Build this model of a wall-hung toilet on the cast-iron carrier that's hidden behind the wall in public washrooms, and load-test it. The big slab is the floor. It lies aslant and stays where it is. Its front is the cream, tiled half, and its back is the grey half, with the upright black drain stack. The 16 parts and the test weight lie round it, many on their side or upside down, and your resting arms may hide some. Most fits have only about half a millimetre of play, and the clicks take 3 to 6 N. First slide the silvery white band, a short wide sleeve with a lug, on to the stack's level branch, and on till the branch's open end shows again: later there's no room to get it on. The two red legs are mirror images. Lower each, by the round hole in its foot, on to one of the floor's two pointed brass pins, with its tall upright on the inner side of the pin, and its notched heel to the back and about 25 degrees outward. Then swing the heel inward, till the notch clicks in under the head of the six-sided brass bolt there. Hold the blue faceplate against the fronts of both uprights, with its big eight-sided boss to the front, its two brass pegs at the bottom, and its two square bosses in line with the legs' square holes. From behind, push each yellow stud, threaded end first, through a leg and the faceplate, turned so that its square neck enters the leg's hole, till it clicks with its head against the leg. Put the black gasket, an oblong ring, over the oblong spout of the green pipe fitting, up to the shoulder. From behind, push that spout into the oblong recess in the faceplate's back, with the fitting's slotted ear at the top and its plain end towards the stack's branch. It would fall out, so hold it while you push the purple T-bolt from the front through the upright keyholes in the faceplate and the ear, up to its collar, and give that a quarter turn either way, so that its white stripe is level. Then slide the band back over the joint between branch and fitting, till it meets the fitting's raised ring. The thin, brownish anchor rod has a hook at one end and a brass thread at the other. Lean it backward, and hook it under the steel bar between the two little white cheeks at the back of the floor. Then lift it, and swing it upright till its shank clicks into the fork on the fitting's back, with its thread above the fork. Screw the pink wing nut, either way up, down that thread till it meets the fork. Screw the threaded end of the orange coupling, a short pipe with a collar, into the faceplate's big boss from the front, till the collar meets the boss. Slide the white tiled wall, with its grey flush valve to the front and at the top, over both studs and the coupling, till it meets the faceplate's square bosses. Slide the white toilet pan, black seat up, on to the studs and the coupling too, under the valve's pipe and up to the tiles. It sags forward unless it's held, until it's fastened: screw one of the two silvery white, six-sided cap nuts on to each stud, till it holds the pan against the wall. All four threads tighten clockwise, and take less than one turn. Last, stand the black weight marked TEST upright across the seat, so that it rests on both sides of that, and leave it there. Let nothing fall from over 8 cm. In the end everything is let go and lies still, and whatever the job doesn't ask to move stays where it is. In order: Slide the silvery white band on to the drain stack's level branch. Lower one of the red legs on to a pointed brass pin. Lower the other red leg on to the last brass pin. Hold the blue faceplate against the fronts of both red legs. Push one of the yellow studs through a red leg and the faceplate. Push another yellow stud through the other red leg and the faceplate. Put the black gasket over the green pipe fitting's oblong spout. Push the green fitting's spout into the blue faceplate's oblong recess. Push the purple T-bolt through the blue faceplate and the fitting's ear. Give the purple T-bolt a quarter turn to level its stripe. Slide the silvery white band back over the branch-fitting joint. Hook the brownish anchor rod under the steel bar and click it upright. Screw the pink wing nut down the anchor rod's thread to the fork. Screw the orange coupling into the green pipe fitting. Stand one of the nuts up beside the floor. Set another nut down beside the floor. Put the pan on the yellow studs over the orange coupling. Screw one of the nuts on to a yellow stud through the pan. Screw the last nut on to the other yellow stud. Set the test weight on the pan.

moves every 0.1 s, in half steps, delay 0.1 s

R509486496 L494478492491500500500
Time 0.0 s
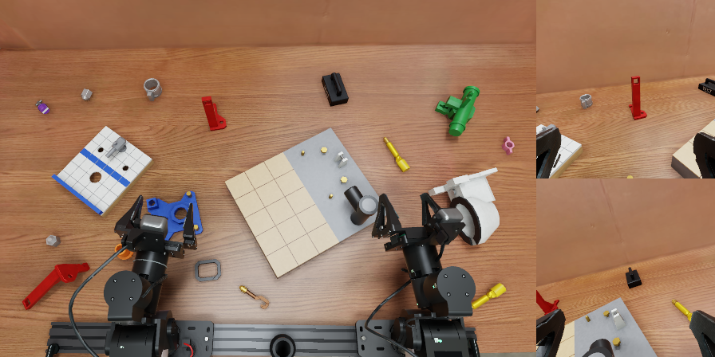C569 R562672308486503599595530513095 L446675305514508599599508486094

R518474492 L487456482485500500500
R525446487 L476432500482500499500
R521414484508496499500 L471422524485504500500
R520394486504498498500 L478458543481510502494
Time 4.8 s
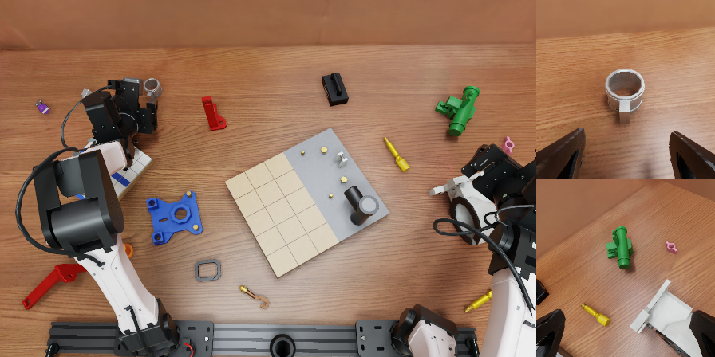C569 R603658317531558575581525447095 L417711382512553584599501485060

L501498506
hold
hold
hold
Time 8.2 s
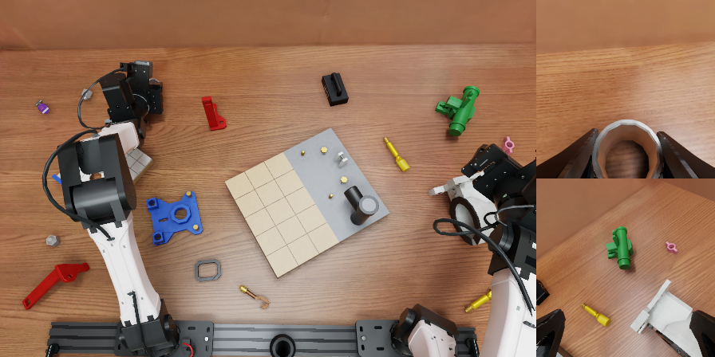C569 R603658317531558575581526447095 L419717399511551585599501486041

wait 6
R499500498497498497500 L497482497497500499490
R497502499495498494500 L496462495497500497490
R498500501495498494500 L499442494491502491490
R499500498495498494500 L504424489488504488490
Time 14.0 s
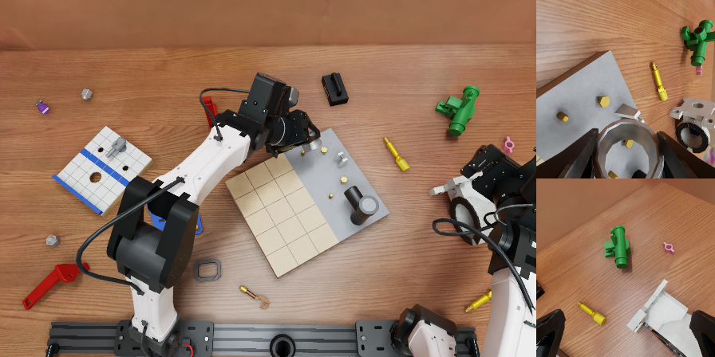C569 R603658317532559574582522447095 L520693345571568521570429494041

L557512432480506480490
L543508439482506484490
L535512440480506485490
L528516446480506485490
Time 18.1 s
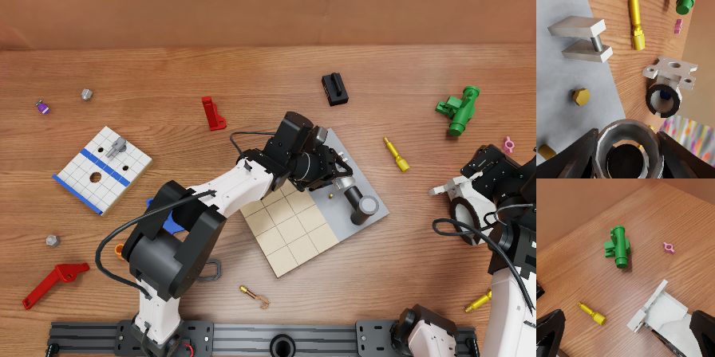C569 R603658317532559574582522447095 L538699324585553501553415507041

L507504490
L508506488
L505504491
L503502497
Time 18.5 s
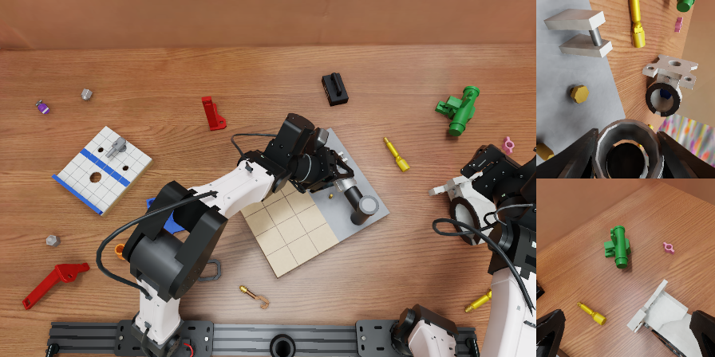C569 R603658317532559574582522447095 L539699323585553501553415508041

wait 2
L500504500
L499510503497498499490
L500510500489498496490
L499512498484500494490
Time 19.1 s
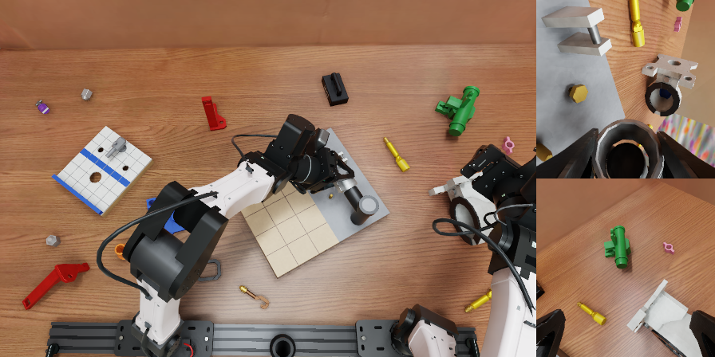C569 R603658317532559574582522447095 L539699323585552501552415508041

L500516496477500493490
L501520493474502490490
L501524488471502489490
L500532485467504491490
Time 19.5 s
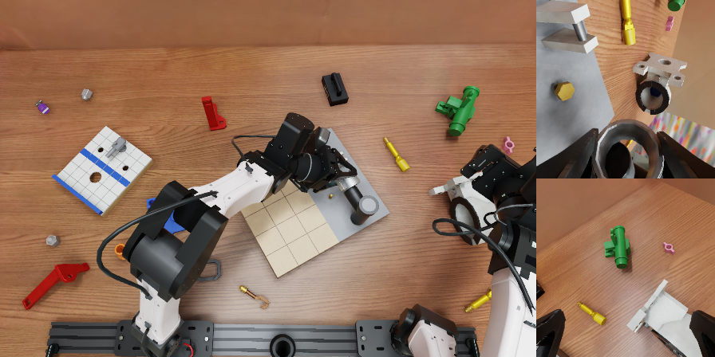C569 R603658317532559574582522447095 L540697323588547499547412512041

L497536484470504496490
L497534484475506498490
L498532486482506499490
L499532487485506500490
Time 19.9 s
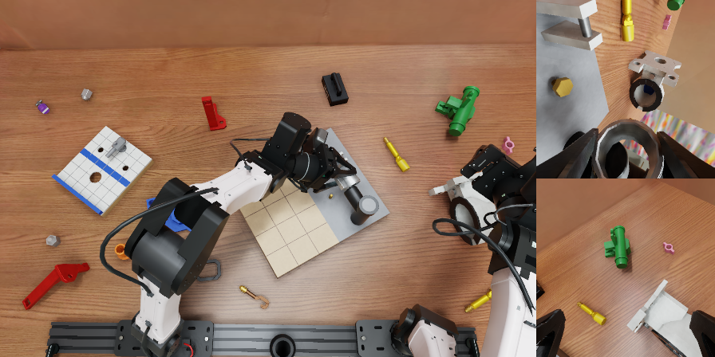C569 R603658317532559574582522447095 L540697323590544497544412519041

L499532487487506499490
L497532488487506499490
L498528490489504500490
L499518492494502501490
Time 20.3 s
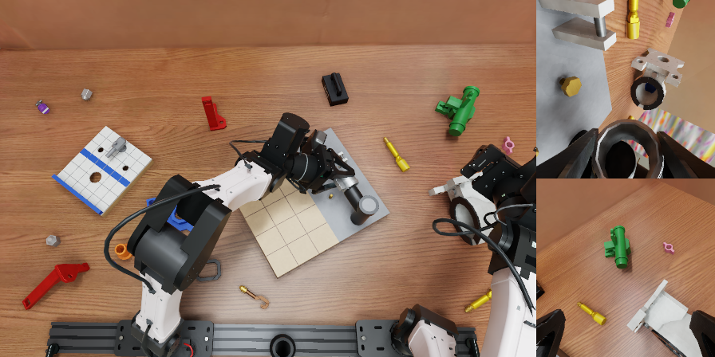C569 R603658317532559574582522447095 L540699323590543494543413522041

L501508493
L502504495
hold
hold
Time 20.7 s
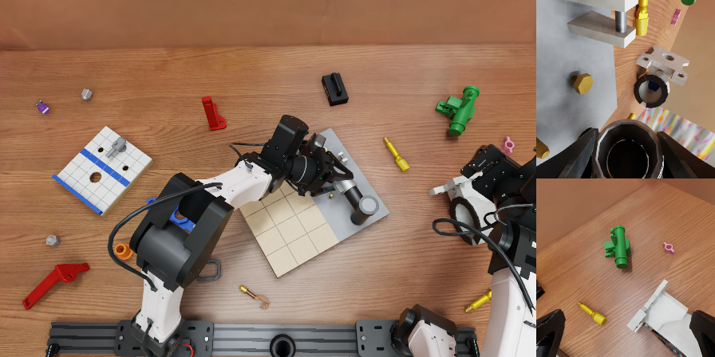C569 R603658317532559574582522447095 L539701322590543492544413525041

L506500493500502500490
L511498486498504501490
L513500481
L516500477
L515500476
L510498482
L506500489
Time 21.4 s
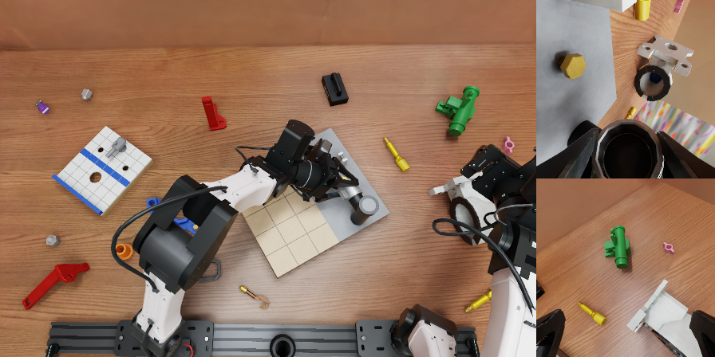C569 R603658317532559574582522447095 L542701318590542488544413524041

L509498485503496503490
L509500485502496504490
L511500480502496505490
L513500476502498505490
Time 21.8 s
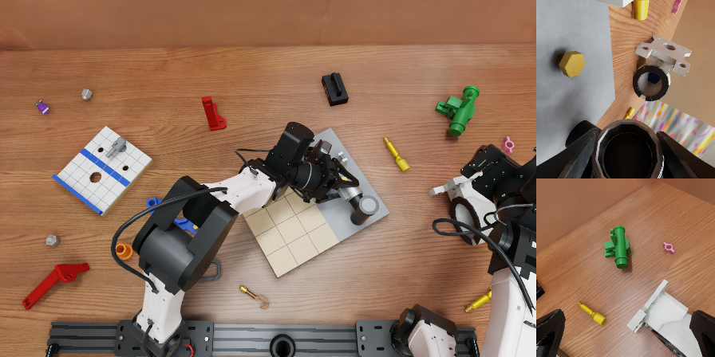C569 R603658317532559574582522447095 L542701317591541489542413525041

L513500476502498505490
L512500479
L510500482
L510500484
